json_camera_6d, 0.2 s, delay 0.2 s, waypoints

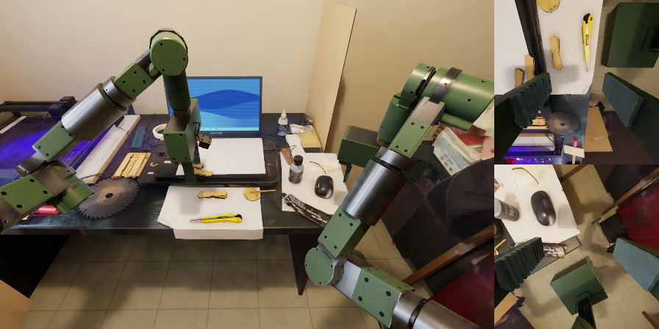R 289 45 572, 14 59 80, 86 32 -39, 86. L -135 9 590, 1 77 64, 1 64 -77, 62. Base. Head 0 40. Camera 558, 0 -77 -64
{"right": {"position": [0.289, 0.045, 0.572], "rotation": [0.483, -0.744, 0.462, 0.864, 0.320, -0.388], "gripper": 0.086}, "left": {"position": [-0.135, 0.009, 0.590], "rotation": [1.000, -0.012, 0.005, 0.011, 0.636, -0.772], "gripper": 0.062}, "base": [0.000, 0.000, 0.000], "head": [0.000, 0.697]}

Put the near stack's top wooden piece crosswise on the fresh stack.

{"right": {"position": [0.289, 0.045, 0.572], "rotation": [0.483, -0.738, 0.472, 0.865, 0.319, -0.386], "gripper": 0.086}, "left": {"position": [-0.136, 0.009, 0.590], "rotation": [1.000, -0.017, 0.007, 0.016, 0.636, -0.772], "gripper": 0.061}, "base": [0.019, 0.004, 0.002], "head": [0.000, 0.696]}
